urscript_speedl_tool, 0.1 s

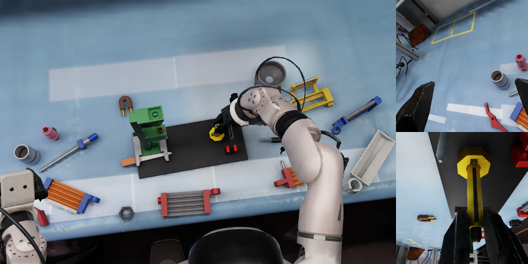R 44 871 262, -49 86 -9, 17 -1 -99, 14. L -357 706 115, -53 44 72, 81 51 29, 82. Camera 952, 0 96 28, 100 0 0

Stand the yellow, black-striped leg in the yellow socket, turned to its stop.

speedl(in_tool([0.000, 0.000, 0.000, 0.00, 0.00, 0.00]), a=5) # right
rq_move(255) # right
speedl(in_tool([0.000, 0.000, 0.000, 0.00, 0.00, 0.00]), a=5) # left
rq_move(1) # left
